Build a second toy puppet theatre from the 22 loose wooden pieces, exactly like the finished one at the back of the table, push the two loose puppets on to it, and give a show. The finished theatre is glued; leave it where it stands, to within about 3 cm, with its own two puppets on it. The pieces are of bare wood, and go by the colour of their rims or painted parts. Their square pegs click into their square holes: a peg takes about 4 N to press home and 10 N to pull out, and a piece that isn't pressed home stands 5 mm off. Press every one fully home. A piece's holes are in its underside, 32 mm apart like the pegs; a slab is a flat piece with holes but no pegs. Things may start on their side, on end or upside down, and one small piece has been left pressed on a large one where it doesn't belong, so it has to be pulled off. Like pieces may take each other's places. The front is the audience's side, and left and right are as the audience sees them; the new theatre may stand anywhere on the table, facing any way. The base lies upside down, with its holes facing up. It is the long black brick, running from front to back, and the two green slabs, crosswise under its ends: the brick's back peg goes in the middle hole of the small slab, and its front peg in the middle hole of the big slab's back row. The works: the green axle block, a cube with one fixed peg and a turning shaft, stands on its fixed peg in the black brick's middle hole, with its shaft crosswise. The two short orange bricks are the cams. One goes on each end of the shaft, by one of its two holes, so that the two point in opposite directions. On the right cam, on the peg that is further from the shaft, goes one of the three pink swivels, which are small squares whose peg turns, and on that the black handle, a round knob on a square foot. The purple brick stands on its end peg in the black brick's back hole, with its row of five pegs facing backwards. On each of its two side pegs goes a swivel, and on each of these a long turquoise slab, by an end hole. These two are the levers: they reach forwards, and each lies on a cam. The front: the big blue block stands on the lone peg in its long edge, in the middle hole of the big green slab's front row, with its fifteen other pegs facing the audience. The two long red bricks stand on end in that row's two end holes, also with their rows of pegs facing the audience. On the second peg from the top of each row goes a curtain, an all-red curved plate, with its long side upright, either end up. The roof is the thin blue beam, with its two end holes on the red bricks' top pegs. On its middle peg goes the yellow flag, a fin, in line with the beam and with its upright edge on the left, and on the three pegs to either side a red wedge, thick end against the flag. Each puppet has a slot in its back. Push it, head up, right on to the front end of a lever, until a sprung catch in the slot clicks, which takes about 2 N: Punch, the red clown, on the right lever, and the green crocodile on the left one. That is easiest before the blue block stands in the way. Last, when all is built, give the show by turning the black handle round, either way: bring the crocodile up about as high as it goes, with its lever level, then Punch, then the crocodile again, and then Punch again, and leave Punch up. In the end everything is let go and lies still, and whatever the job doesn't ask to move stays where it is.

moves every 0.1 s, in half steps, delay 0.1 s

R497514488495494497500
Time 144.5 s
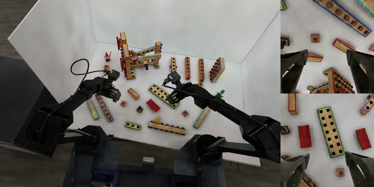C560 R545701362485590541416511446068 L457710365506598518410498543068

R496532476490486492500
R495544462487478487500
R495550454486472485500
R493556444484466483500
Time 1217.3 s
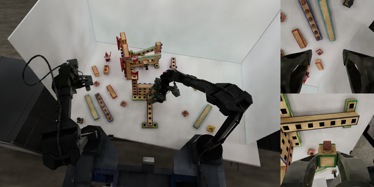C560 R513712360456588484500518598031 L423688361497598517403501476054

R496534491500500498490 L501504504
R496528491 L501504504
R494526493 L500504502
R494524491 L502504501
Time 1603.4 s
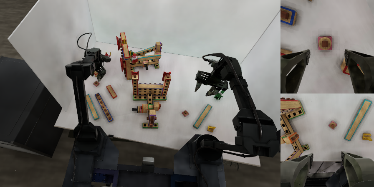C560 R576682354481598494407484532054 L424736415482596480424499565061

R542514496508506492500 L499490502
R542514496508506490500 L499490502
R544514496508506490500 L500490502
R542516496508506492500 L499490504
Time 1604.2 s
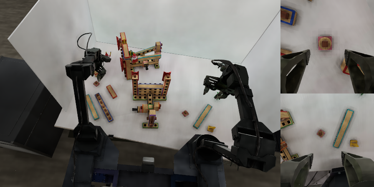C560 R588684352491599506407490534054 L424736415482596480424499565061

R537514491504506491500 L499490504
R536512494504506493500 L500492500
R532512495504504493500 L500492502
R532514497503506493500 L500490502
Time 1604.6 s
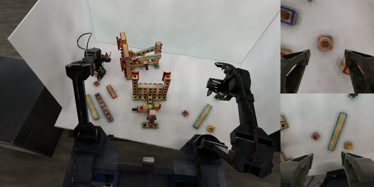C560 R592684350496599510407493535054 L424736415482596480424499565061

R528514496503504493500 L499490502
R526514496503504495500 L499490502
R522512497 L500490502
R522512499499504496500 L500492502
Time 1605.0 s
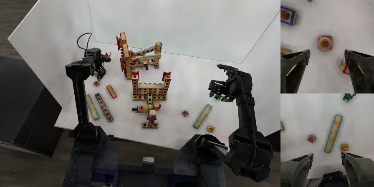C560 R595685349499599513407495536054 L424736415482596480424499565061

R522512497499504494500 L502492501
R520512497 L500492502
R522512497501504496500 L500492502
R524512496 L499490502
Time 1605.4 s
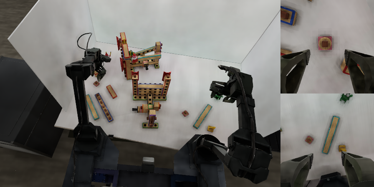C560 R597685348502599514407496536054 L424736415482596480424499565061

R522512497501504496500 L499492502
R519512495 L500490502
R520512497499504496500 L499492502
R520512497 L500490502
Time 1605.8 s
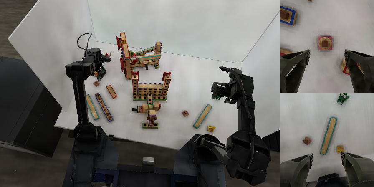C560 R599686347504599515407498537054 L424736415482596480424499565061

R521514495499502496500 L500492502
R521512495501502496500 L500492502
R520512497 L499492502
R516512498 L499490502
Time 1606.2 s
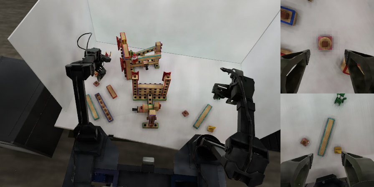C560 R600686346506598517407499537054 L424736415482596480424499565061

R513514501 L501490504
R510512500 L499492502
R511512502 L500492502
R511510502 L500490502
R510512500 L501490504
R511510502 L499490502
R508512500 L496492501
R511512502 L499490504
R509512502 L500492502
R511512502 L499492502
R511512502 L499490502
R511510502 L499492502
R508512500 L499490502
R511510502 L499492502
R508512500 L499490502
R511510502 L500492502
R511512502 L499490502
R509510502 L499490504
R509512502 L499490502
R511512502 L500492502
R511510502 L499492502
R509510502 L499492502
R509510502 L498492500
R511510502 L499490502
R511510502 L498500499500502498500
R509510502 L494508493
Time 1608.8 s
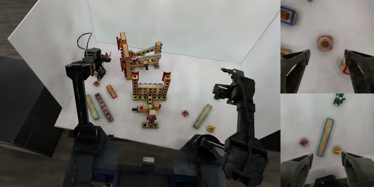C560 R601686346506598517407499537054 L424736415482596480425499566061

R511510502 L494510493
R509512502 L496514491499498496500
R508510500 L496516491
R511512502 L493520489
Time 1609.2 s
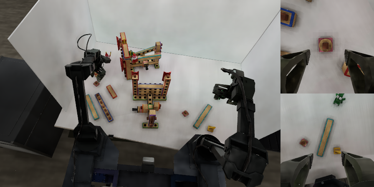C560 R601686346506598517407499537054 L424738414483596480425500566061

R509510502 L496520491
R509512502 L493522489
R511512502 L497520495
R509512502 L494522491
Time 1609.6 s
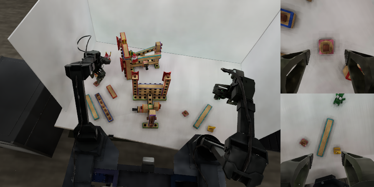C560 R601686346506598517407499537054 L423740414483597480425501566061

R511512502 L496520491
R509512502 L494518493
R510514500 L495516495
R509512502 L494518493
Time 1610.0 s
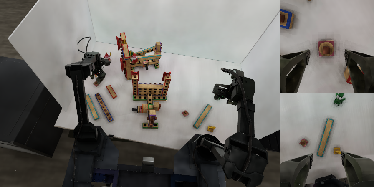C560 R601686346506598517407499537054 L423742413484597480425501566061

R509510502 L494516493
R509512502 L496518491
R511510502 L494516493
R509510502 L494516493
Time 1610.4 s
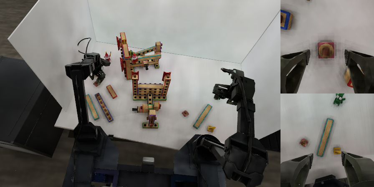C560 R601686346506598517407499537054 L423744413484597480425501566061

R511512502 L495514495
R511512502 L494514493
R509512502 L494516493
R509510502 L497514495
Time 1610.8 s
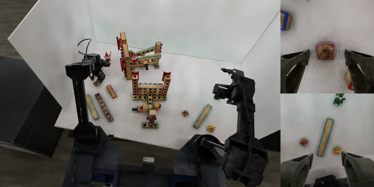C560 R601686346506598517407499537054 L422745413484597480425501566061

R509512502 L496512493
R508512500 L499506494
R509512502 L495506495
R509512502 L494506493
R511512502 L497508495
R509510502 L495506495
R511512502 L497506497
R509512502 L497506497
R510512500 L497506495
R509512502 L497506497
R509512502 L495506495
R509512502 L497506497
R508512500 L499504496
R511510502 L497506495
R509510502 L497504497
R511510502 L495504497
R511512502 L499506496
R511512502 L497506497
R509512502 L497504497
R511510502 L497508495
R509512502 L497504495
R511510502 L497506495
R511512502 L497504495
R511510502 L497504497
R511510502 L497506495
R511512502 L501508496
R509512502 L501510496498500500500
R511510502 L501512494
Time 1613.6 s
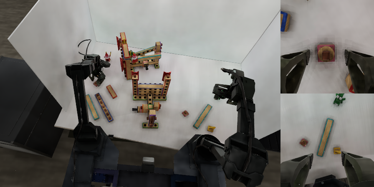C560 R601686346506598517407499537054 L422746412484597480425501566061

R509512502 L503512495
R509510502 L503512495496500501500
R509510502 L505510497
R509512502 L503506497
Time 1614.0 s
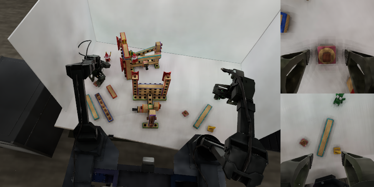C560 R601686346506598517407499537054 L422748412484596479425502566061

R511512502 L504504499
R509510502 L504504501
R509512502 L504504501
R509512502 L505502503
R509510502 L505502503
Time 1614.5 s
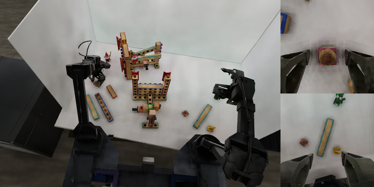C560 R601686346506598517407499537054 L422748411483596478425502566061

R509512502 L503500503
R509510502 L503502503
R511510502 L505504503
R509512502 L504502501
R511512502
R511510502 L505502503
R509510502
R508512500 L504502501
R509512502 L502502501
R508512500 L504502501
R511510502 L504502501
R511512502 L502502501
R509510502
R509510502 L503500503
R511512502
R511512502 L504502501
R511512502 L504502501
R511510502 L504502501
R509510502 L500502502500500500460
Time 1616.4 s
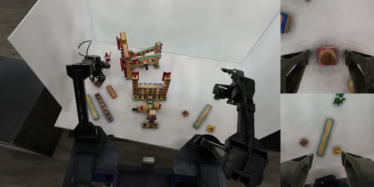C560 R601686346506598517407499537054 L422748411483596478425502566061

R511512502 L502502501500502500460
R511512502 L502502500500500500460
R511510502 L502502500500500500470
R511510502 L504500501500500500470
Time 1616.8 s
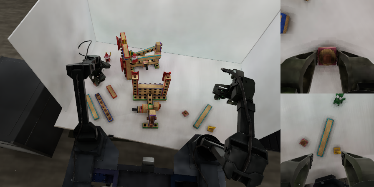C560 R601686346506598517407499537054 L422748412483596478425502566031

R508512500 L504502499500500500470
R509512502 L504502499
R511510502 L504502499
R509510502 L504502501
R511510502 L504502499
R509512502
R509512502 L504502499
R509512502 L505504497
R509510502
R509510504 L504502499
R511510502
R508512500 L506502499
R511510502 L503502497
R511512502
R509510502 L504502499
R509510502
R509512502 L504504499
R511512502 L504500501
R509512502 L504502499
R511512502
R509512502 L503502497
R511510502
R511512502
R509510502
R509512502 L503502497
R509510502
R499514502497506505514 L501490498
R488518501496508509514 L502476501
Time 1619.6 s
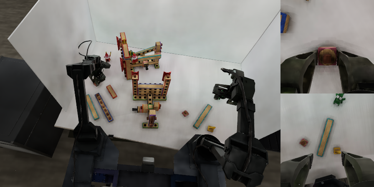C560 R601686346506598517407499537057 L422748412483596478425501566031

R478518503497508513508 L502468501
R480518503496504511500 L499464506
R480516501496506511500 L496456511506502501490
R480516501494508512500 L495450514506502501490
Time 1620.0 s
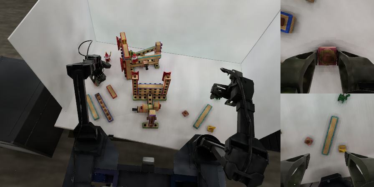C560 R597687346501598517409494540067 L423747411483596476425503566031

R475516500495508514500 L493446514506502501490
R476518502495508514500 L493446512
R476518502497508513500 L495444515
R476516502497506513500 L495446515
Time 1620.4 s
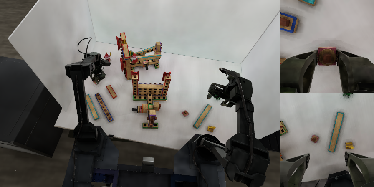C560 R593688346495598517411488544067 L423741411483596477425503566031

R478516501495506514500 L493444516506500501490
R480514501495508514500 L495440514506500499490
R478516501495508514500 L495442514506500499490
R478514501495508514500 L495440515506502501490
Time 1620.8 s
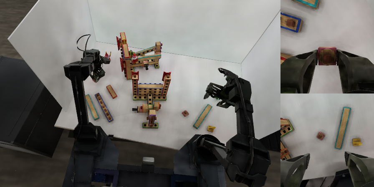C560 R588688346488598517414481547067 L423735411483596476425503566031

R478514501494506512500 L495440514506502501490
R478514501494506512500 L495440514506502501490
R480514501494506512500 L495442514506500501490
R486514501494506512500 L495450514506502501490
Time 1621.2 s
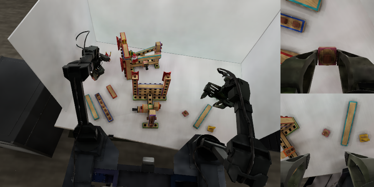C560 R584688346482597516416476550067 L423729411483596476425503566031

R484514502494506512500 L501456506505500497490
R484514500494508512500 L510456498503500495490
R482512500494508512500 L513454493503500495490
R482512500494508512500 L516456488501500494490
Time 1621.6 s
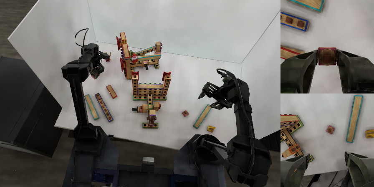C560 R581689345477596516420472552067 L425725411485596476425505566031

R480512501493506512500 L515460484501500494490
R480512501493506512500 L514464480499500494490
R480512501493506512500 L514464482499500494490
R486512501494506510500 L509468488
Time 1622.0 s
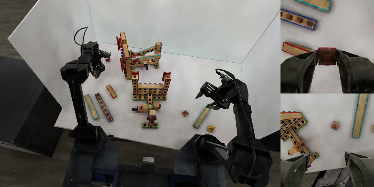C560 R577688345471594515423467555067 L428720408489596475424509565031

R485512499494506510500 L513474485499500494490
R484510500494508510500 L516478480498498492490
R480510501493508512500 L519476477498498490490
R480510501493506512500 L521476475498498490490
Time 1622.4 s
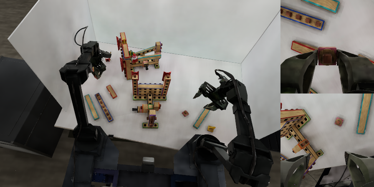C560 R573689345466593515427464558067 L431718405493596472424513564031

R479512499493506512500 L521478477498500490490
R482510500493506512500 L524480478498500490490
R479510499493508512500 L523478476498498490490
R484510500492506510500 L516480480498498492490
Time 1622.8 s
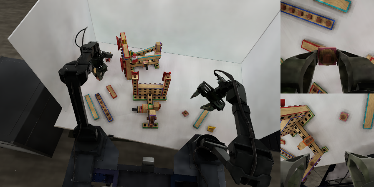C560 R569688344461591514431461561067 L436716401499595469424519562031

R484510502492506510500 L516480480498498492490
R485508499492506510500 L518478479498498490490
R481508498491506512500 L521478477498498490490
R481510498491506512500 L521478475498500490490
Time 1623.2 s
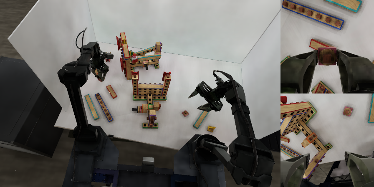C560 R566688344456589514435458563067 L439715398505594467424525560031

R482508500493506512500 L521478475498498490490
R482508500493506512500 L523482474496498491490
R479510499491508512500 L523480474496498491490
R484510500490506511500 L518484479498498492490
